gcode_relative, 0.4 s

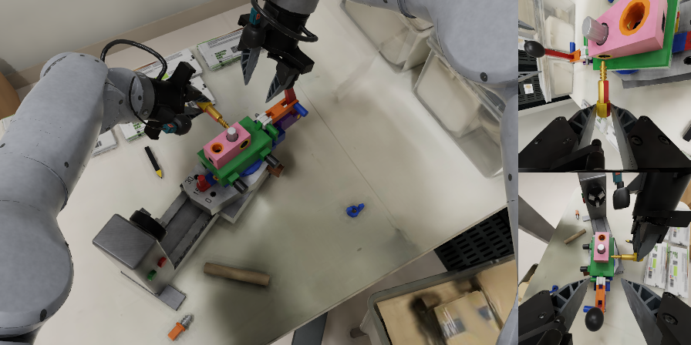R 521 -188 227, -12 41 -90, 97 26 -1, 49. L 588 -107 156, 15 -69 -70, -18 68 -71, 21. Camera 117 23 809, 41 -21 -89, -47 -89 0

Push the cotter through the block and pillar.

T1 G91 G1 X0.3 Y0.5 Z0.0 A0.0 B0.0 C0.0 S49.8
T2 G91 G1 X-10.4 Y-4.3 Z-0.2 A-0.1 B-0.4 C-0.1 S0.0
